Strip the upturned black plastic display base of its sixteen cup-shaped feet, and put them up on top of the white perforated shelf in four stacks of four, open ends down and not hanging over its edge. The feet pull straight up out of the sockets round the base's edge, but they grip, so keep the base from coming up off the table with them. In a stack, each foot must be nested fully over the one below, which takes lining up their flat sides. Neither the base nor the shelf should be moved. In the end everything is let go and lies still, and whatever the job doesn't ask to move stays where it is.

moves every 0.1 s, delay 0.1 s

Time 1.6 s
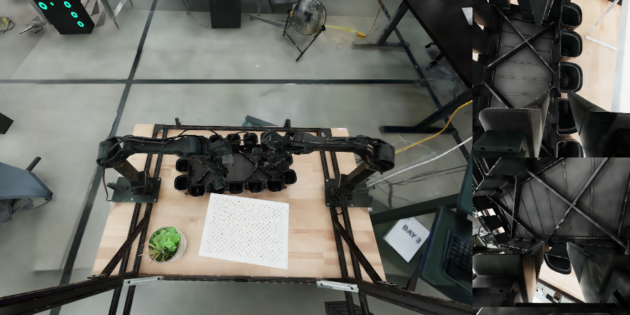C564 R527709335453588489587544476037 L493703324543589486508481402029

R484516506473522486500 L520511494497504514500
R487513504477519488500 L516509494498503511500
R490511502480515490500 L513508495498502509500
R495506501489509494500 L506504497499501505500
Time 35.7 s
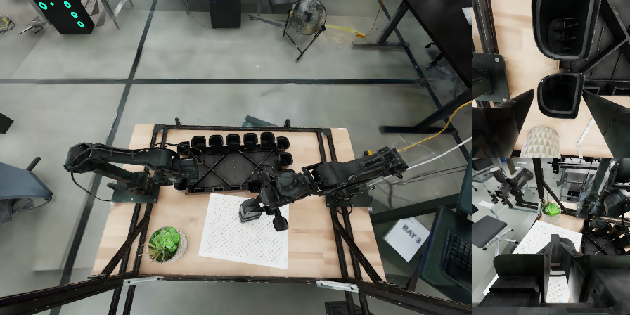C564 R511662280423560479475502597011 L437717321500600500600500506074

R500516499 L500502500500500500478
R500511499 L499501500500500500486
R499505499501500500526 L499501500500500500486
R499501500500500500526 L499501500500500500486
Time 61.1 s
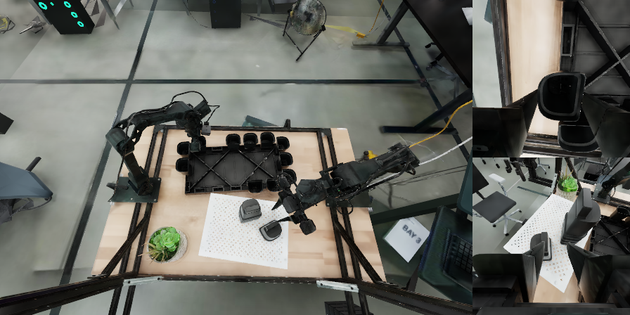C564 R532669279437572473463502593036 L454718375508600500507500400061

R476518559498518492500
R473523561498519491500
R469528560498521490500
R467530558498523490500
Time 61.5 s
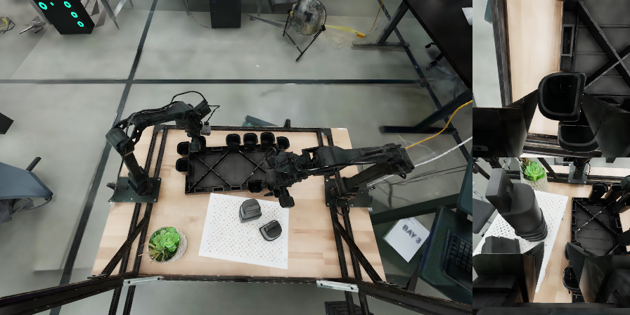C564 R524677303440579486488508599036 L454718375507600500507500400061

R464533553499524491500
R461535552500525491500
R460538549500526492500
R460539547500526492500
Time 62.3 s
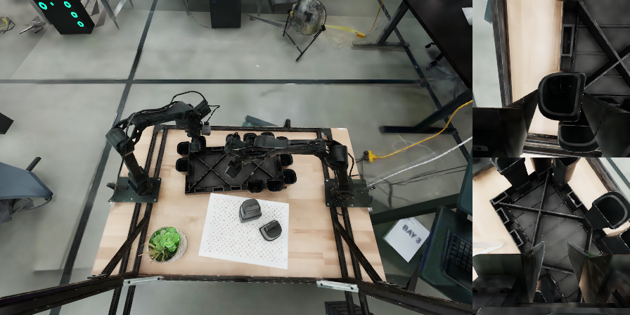C564 R494710345463590523558503581036 L454718375507600500506500400061

R469545532502517499500
R475543527502514500500
R486536514501507500500
R494531504
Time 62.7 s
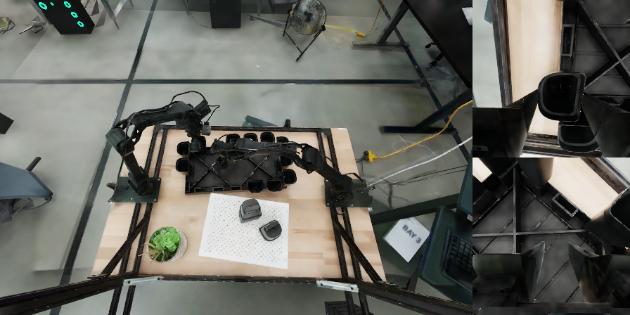C564 R486726356470590532572500570036 L454718375507600500506500400061

R499521500
R500514500
R501510500
R503510499500500499500
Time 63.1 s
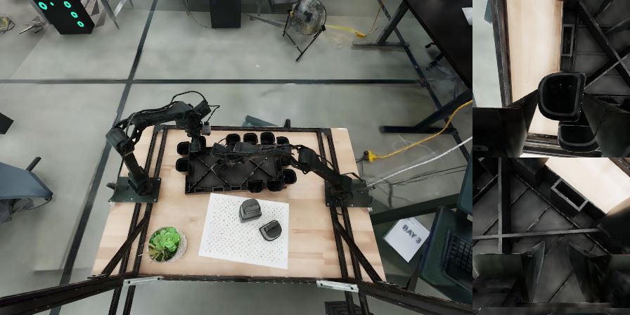C564 R485734356470590532572499569036 L454718375507600500506500400061

R506514498499500496500 L500499500
R508518498498500495500
R508517497499500495500 L500496500
R508516498499500495500 L500492500
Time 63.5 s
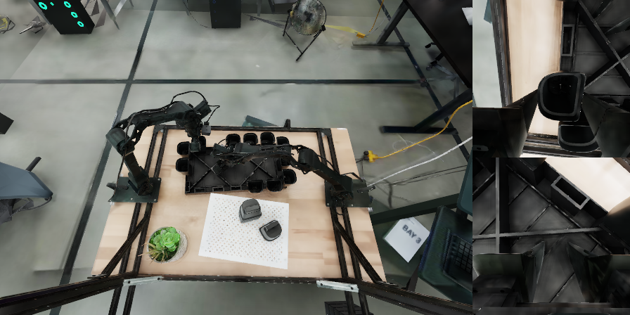C564 R485735356470590532572499569036 L454718375507600500506500400061

R506513498499500496500 L500486500
R506514498499500497500 L500481501
R505511499 L500475500
R504509499 L500470500
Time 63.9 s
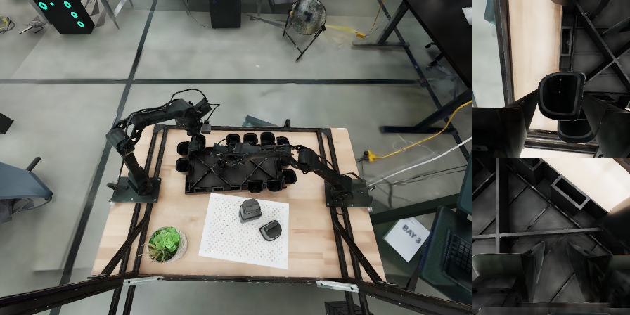C564 R485735356470590532572499569036 L454713375506600500506500400062

R499498500500500500500 L499469499
R495486502501500503500 L499469499
R497476501 L504468495506502496490
R500467500 L508468491512505494490
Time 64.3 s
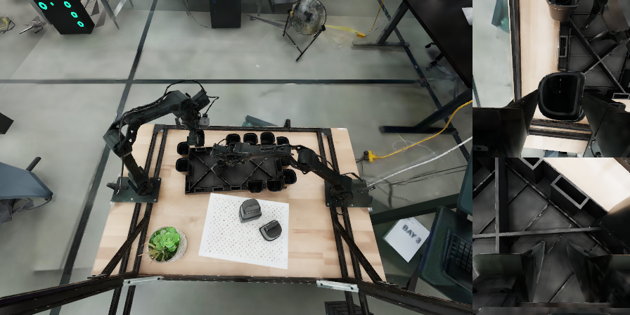C564 R485733356471590532572499569036 L454701375508600501506501400061

R505461497494502508500 L513468485519509491490
R510461493488504515500 L516468482522510490490
R514459490482505522500 L523469477526512489490
R517457490479505526500 L527471473529512489490
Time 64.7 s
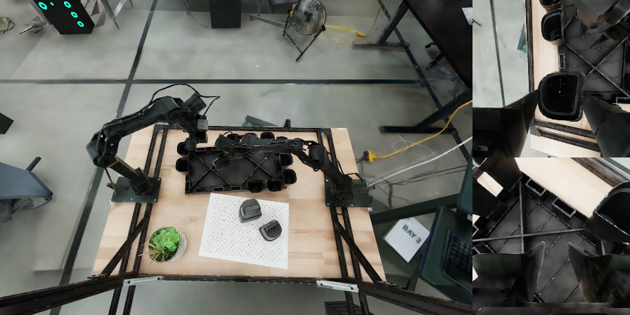C564 R488718354459588524574516566036 L460689368523594525495526404061

R520456488475505530500 L530473469531513489490
R523456488473505531500 L531474467531513488490
R525456487473505532500 L533475466531513489490
R525456487473505533500 L534476465531512489490
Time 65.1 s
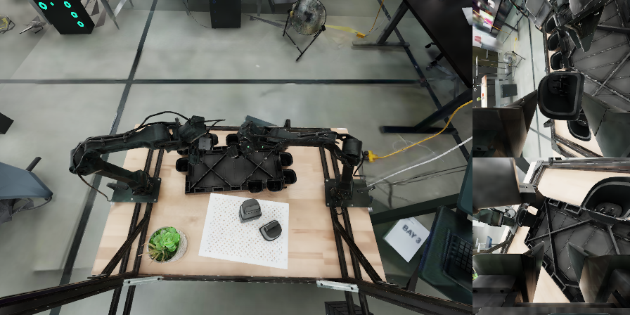C564 R495701350426567504561564546036 L472679355545572554486565425061

R525458487473504532500 L532478464530510490490
R526460489473503531500 L531479464529509490490
R524463490474503528500 L529481467526508492490
R522466492476502526500 L526484469524506493490
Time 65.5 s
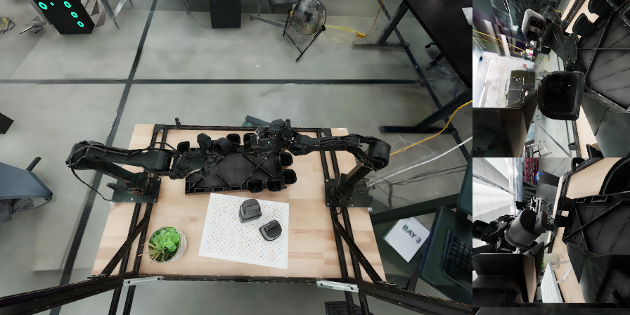C564 R504684345404526494525596513036 L485671340563537568489591460061

R518472493480501522500 L521487474519504495490
R515477495484501518500 L517490479515503497490
R508488498491500510500 L509494489508501498490
R502497499497500503500 L502498496
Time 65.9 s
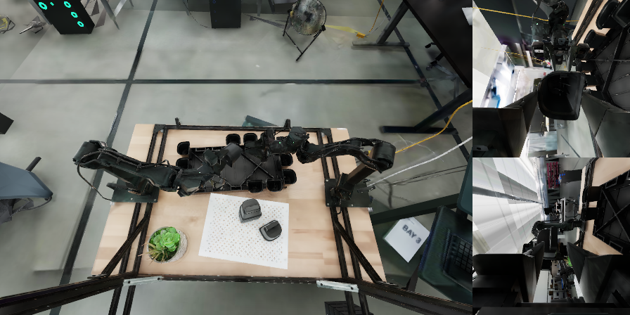C564 R511672342400493494494599487036 L494666329571514570494599486061

hold
hold
hold
hold
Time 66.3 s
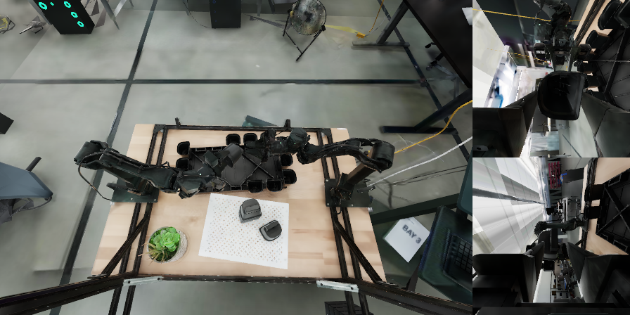C564 R511673342400494494494599487036 L493666329570514570495599486061

R494499499
R489499498
R482498498500501499500
R478497498
R482498498
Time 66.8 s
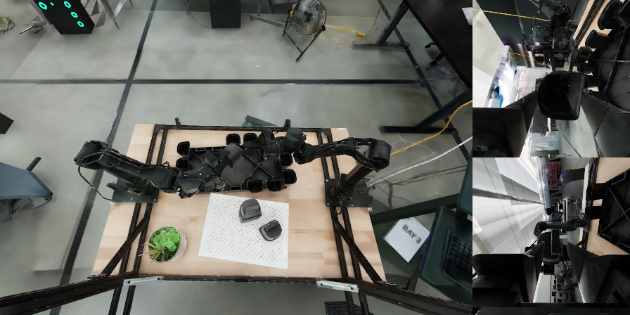C564 R504672341400494495495599487036 L493666329570514570495599486061

R488499498
R494500499501500499464
R498499500501500499464
R500501500500500500477
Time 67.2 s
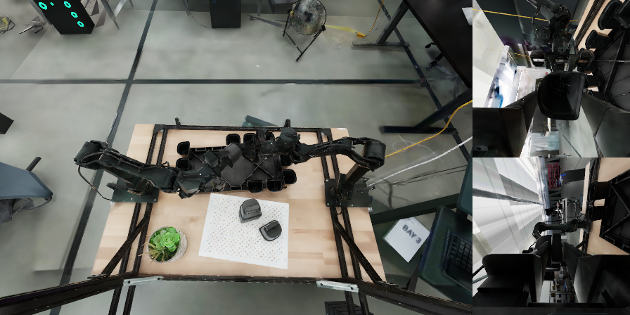C564 R501672341400495495496599488011 L493666329570514570495599486061

R500500499500500500490
R500500500500501500490 L500500500500500500519
R499500500500500500490 L500500501500500500519
R500500501 L498500498500500500515
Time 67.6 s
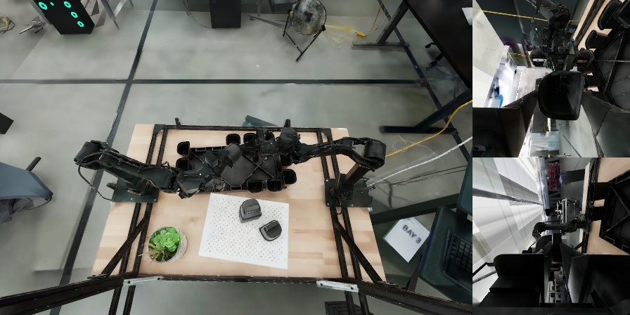C564 R501672341400495495496599488011 L493666329570514570495599486070

R501500502 L497499495
R503500504 L493499490
R504501505 L489499487
R508494496505497499490 L484505493494497498500
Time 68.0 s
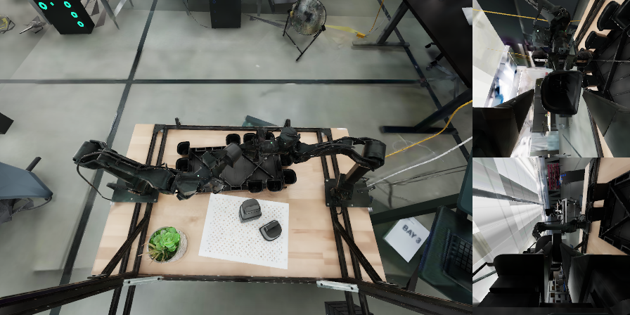C564 R502672342400495495496599488011 L491665327570513570495599486079

R512486486510495499490 L481510502488493495500
R516478473516492500490 L477515512482488491500
R518473467519490500490 L475518517479486489500
R521470460522487500490 L473523522476483488500
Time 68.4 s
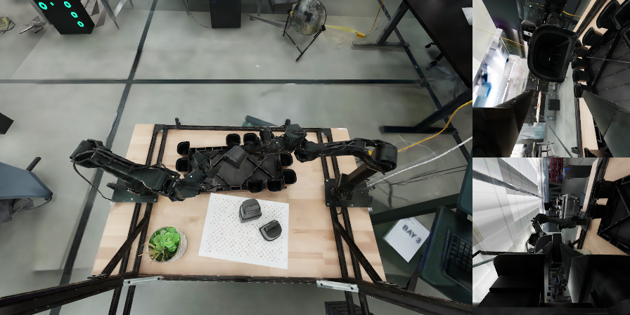C564 R506665335401498486497600504011 L483669329563522575505595468079

R523468456524486500490 L471525525474481487500
R525468451525486501490 L469528527473478487500
R525468449526486501490 L468529527472476488500
R525471449527485501490 L467529526471473488500
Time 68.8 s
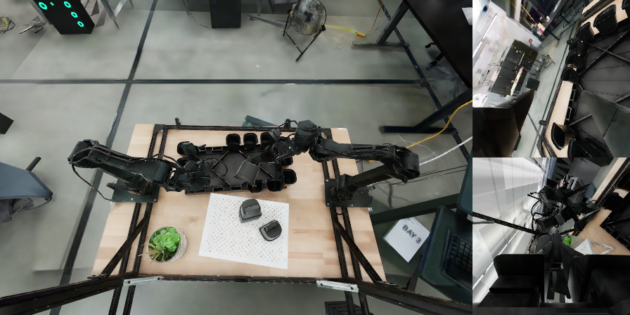C564 R514652317406507467495593536011 L471679340545542579533575442079

R525473449528485502490 L466529526470471489500
R524480449529485502490 L466529524470469489500
R522485451529485501490 L466529523470468490500
R519496453530485500490 L467529520471468491500
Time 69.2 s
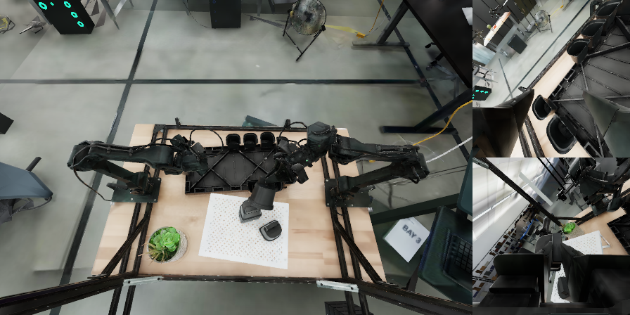C564 R523642295415523453483573567011 L458690352520569570568542440079

R516503457531486500490 L468528519471468491500
R511515463532488499490 L469526516472469492500
R509520467533488499490 L470524516473469492500
R505526473532490498490 L474521513475471492500
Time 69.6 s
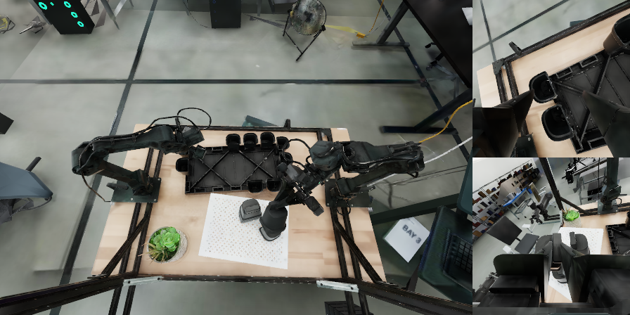C564 R529644278426547452468539586011 L445700361502591542593514467079

R504527478531490498490 L477520511476472493500
R502524484526492498490 L482516508480477494500
R500521488521494498490 L485513507483481495500
R500512494512497499490 L492507503491490497500
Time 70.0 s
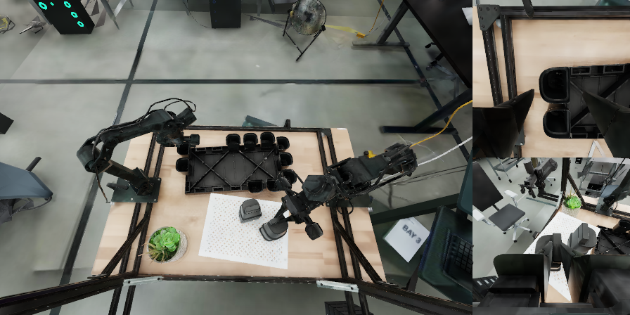C564 R530654269435567465456505590011 L435708365499599513600501501079

R500504499504499500490 L498502500497497499500
hold
hold
hold
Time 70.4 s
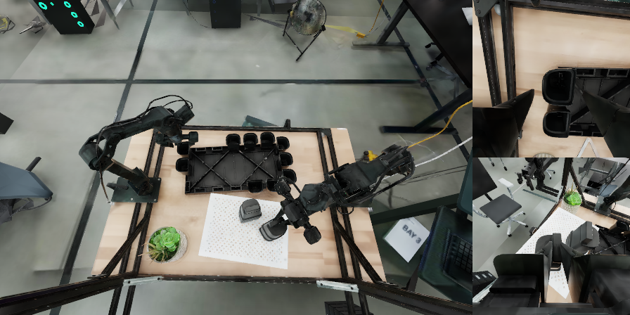C564 R530656269436570469455499589011 L434709366500600507600500507079

hold
R501502500 L501505500
R502503500 L501509501
R502511500 L500516501
R500518500 L500520500
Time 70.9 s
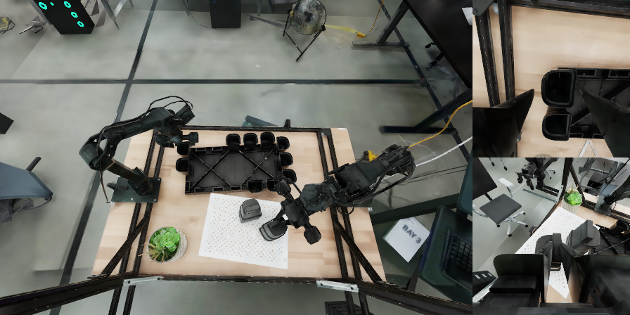C564 R530658269436570468455499589011 L434712366500600508600500507079

R499524500 L500518500
R499527500 L500514500
R500526499 L500508499499500500467
R500524500 L500504499499500500467
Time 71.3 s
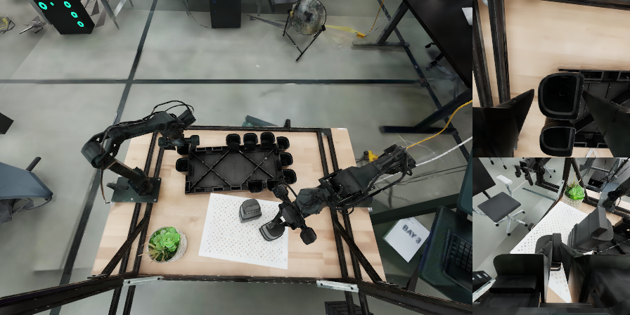C564 R530667269436570468455499589011 L434717366500600508600500507074

R500516500 L500501500500500500478
R499510500 L500501500500500500486
R500505500500500500526 L499502499500500500486
R500502500500500500526 L499501499500500500486
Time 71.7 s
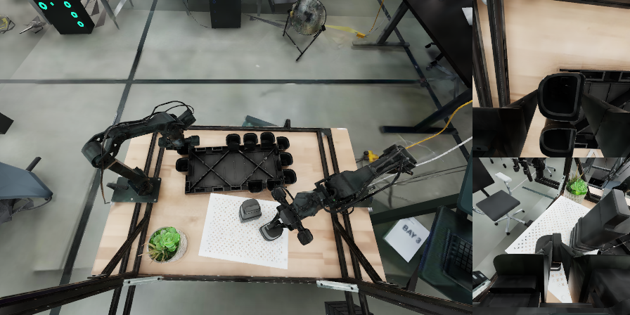C564 R530673269436570468455499589013 L434717366500600508600500507061

R500500500500500500521
hold
hold
hold
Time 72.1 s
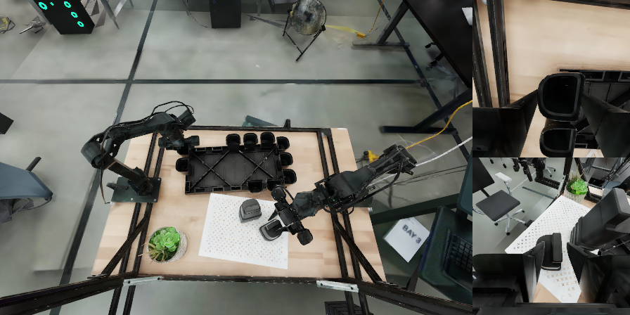C564 R530673269436570468455499589036 L434717366500600508600499507061

hold
R502493502
R505487503
R509478505
R511472506
R506478516500504498500
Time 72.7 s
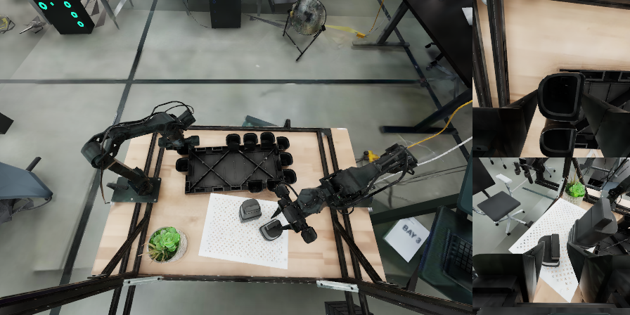C564 R532667270436570468455499589036 L434717366500600508600499507061

R500487525499507496500
R492499536499511493500
R487506542499512492500
R481515548498515490500
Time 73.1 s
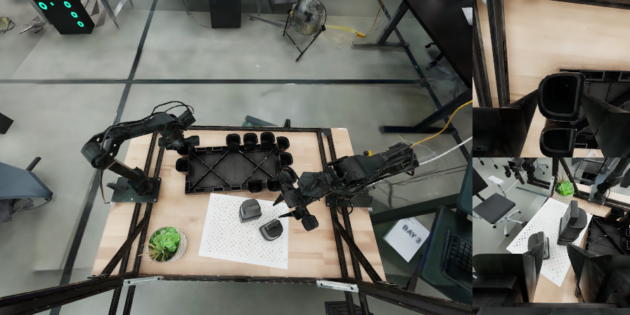C564 R531663284438575476467503594036 L434717366500600508600499507061

R478519551498516490500
R473524553498518490500
R470527554498519491500
R466532553498521491500
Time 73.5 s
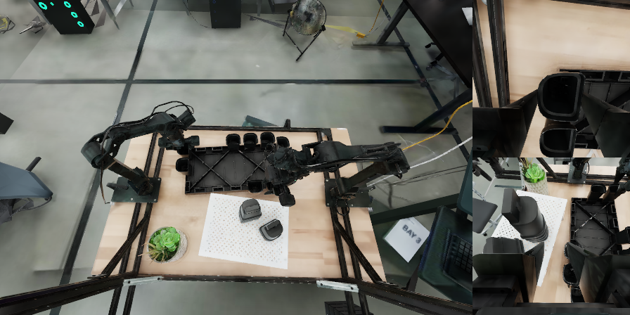C564 R524671302443581486488509599036 L434717366500600508600499507061

R464534553499521491500
R463537550500521492500
R462539548500522492500
R461542544501522494500
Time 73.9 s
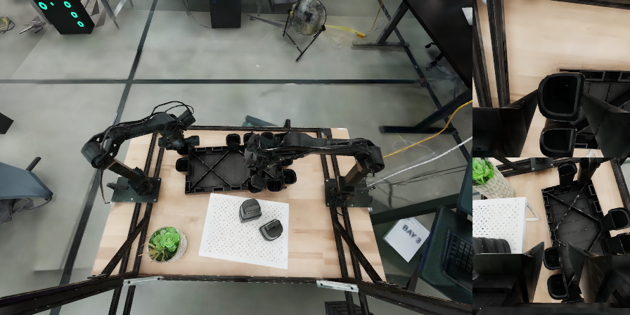C564 R510685324451587501519510598036 L434717366500600508600499507061

R461544542502522494500
R462546541503521496500
R462547539502520497500
R466548535502519498500
